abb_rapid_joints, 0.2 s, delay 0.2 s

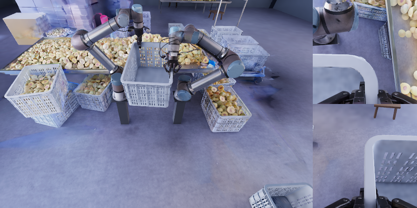R joints 171 -138 111 -62 -63 88, -229 -139 783, -44 5 -90, 11 99 0, 16. L joints 5 -124 99 -66 -82 13, 189 100 825, 14 -3 -99, 98 -11 14, 16. Camera -1133 17 1380, 72 -5 -69, -3 -100 3
T_ROB_R: MoveAbsJ [171.0,-138.4,111.4,-61.9,-63.1,87.8], vmax, fine, tool0;
T_ROB_R: g_MoveTo 15.5;
T_ROB_L: MoveAbsJ [5.5,-124.3,98.6,-66.0,-82.0,12.5], vmax, fine, tool0;
T_ROB_L: g_MoveTo 15.5;

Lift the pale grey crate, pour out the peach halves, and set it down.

T_ROB_R: MoveAbsJ [192.5,-138.1,122.1,-81.4,-54.6,103.3], vmax, fine, tool0;
T_ROB_R: g_MoveTo 0.3;
T_ROB_L: MoveAbsJ [-23.5,-138.4,116.1,-67.6,-91.8,-25.2], vmax, fine, tool0;
T_ROB_L: g_MoveTo 0.3;
